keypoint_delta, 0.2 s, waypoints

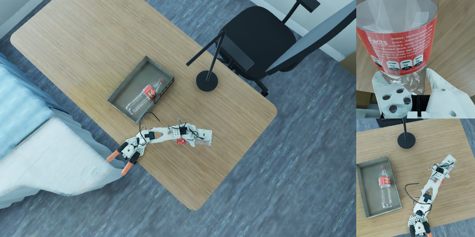R 90 1117 151, 41 91 4, 12 -10 99, 61. Camera 1191, 1 98 21, 100 -1 0

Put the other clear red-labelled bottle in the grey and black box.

R498496504507496539498504461
